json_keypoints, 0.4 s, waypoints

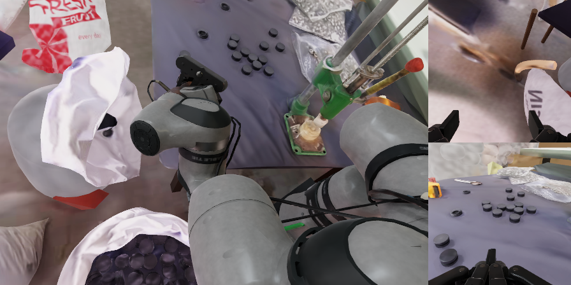R 436 -461 84, 39 -84 -38, -91 -42 0, 0. L 349 534 395, 47 0 -89, -1 -100 0, 89. Camera 84 5 690, 26 -50 -82, -56 -77 29
{"right": {"points": [388.6, -360.4, 129.2, 444.9, -456.6, 83.7, 426.8, -465.1, 83.6]}, "left": {"points": [293.3, 534.2, 501.0, 348.4, 479.2, 394.6, 349.8, 588.4, 395.0]}}

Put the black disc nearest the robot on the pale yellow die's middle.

{"right": {"points": [441.7, -356.4, 122.4, 531.2, -428.8, 72.6, 470.2, -468.2, 73.4]}}
